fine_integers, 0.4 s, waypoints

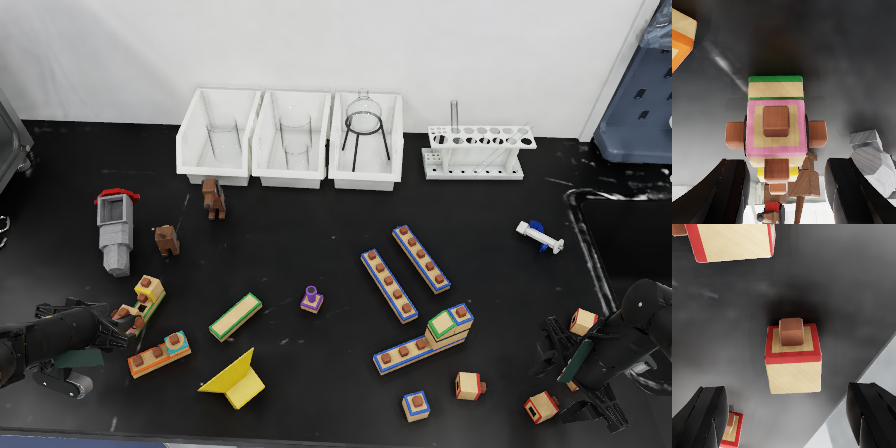R 289 -282 62, -9 27 -96, -92 -39 -3, 55. L 381 407 62, 67 -17 -73, 28 96 2, 36. Camera -1 24 766, 65 3 -76, 5 -100 0
28882,-28202,6183,-24621,16167,3278,5524,38064,40724,6243,3438,23598,-1032,3631

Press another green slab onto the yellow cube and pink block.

28884,-28177,6180,-24619,16167,3279,5552,37588,39975,9857,6072,22699,-8,3664
